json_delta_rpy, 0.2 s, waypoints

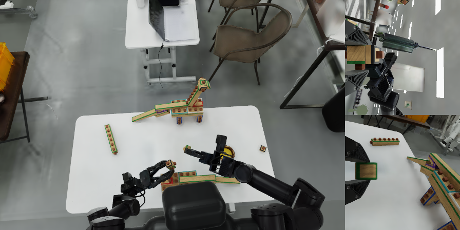R 420 -60 203, 51 61 -60, 3 -71 -70, 30. L 329 41 255, 31 -88 36, -95 -25 21, 43. Camera 7 38 1464, 45 -2 -89, -7 -100 -1

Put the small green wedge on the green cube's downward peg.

{"right": {"position": {"x": -20.7, "y": 3.9, "z": 20.2}, "rotation": {"roll": 5.2, "pitch": 2.5, "yaw": 0.1}, "grip": 0.00}, "left": {"position": {"x": -0.4, "y": -0.8, "z": -0.2}, "rotation": {"roll": -0.1, "pitch": 0.0, "yaw": 0.0}, "grip": 0.00}}
